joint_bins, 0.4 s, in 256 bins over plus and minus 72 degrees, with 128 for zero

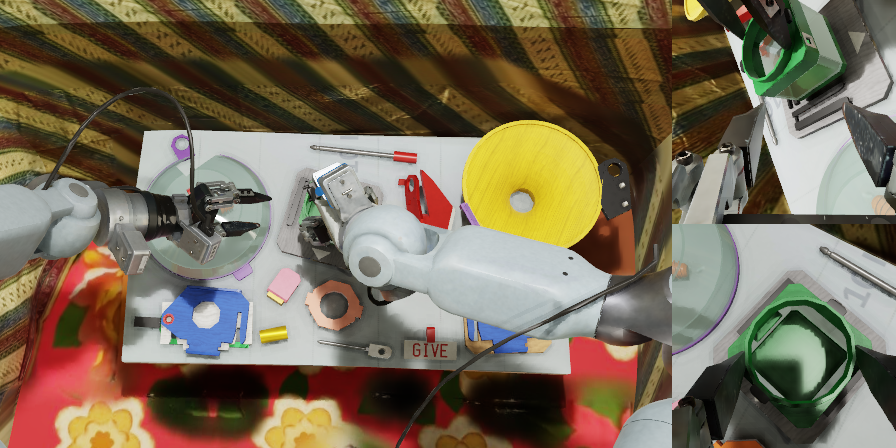R joints -2 61 -64 99 103 -33 49, 476 31 104, 40 25 -88, 56 -83 3, 71. L joints -27 -41 118 -86 -1 -29 -17, 459 133 116, 26 -78 -57, -61 33 -72, 50. Camera 117 -5 1316, 27 2 -96, 7 -100 0

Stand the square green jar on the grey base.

136 129 119 128 133 134 126 138 130 123 132 138 60 112 170 125
